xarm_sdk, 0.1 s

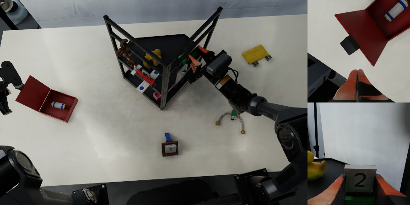R 458 -103 217, 81 59 3, 59 -81 0, 39. L 374 535 193, 26 14 -95, -85 -43 -30, 0. Camera 73 59 874, 31 -2 -95, -8 -100 -1
right.set_servo_cartesian([457.7, -103.0, 217.4, 8.5, -88.5, -152.5])
right.set_gripper_position(336)
left.set_servo_cartesian([373.5, 534.7, 192.6, -162.7, 0.0, -62.9])
left.set_gripper_position(0)

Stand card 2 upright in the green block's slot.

right.set_servo_cartesian([452.8, -104.3, 211.4, -3.5, -88.6, -140.4])
right.set_gripper_position(279)
left.set_servo_cartesian([373.2, 534.5, 192.6, -162.8, 0.1, -63.0])
